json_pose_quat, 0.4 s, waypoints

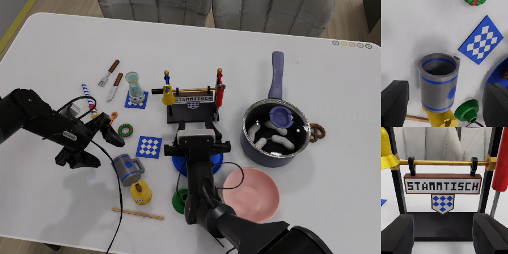R 468 3 89, 97 20 -16, 20 -98 0, 49. L 368 202 82, 9 -50 -86, 61 -66 44, 63. Camera 116 -37 698, 49 7 -87, 14 -99 0
{"right": {"position": [0.468, 0.003, 0.089], "rotation": [0.067, -0.757, -0.078, -0.645], "gripper": 0.049}, "left": {"position": [0.368, 0.202, 0.082], "rotation": [0.257, 0.910, 0.324, -0.042], "gripper": 0.063}}

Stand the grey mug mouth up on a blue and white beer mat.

{"right": {"position": [0.468, 0.003, 0.090], "rotation": [0.065, -0.760, -0.080, -0.641]}, "left": {"position": [0.358, 0.201, 0.077], "rotation": [0.253, 0.913, 0.315, -0.064]}}
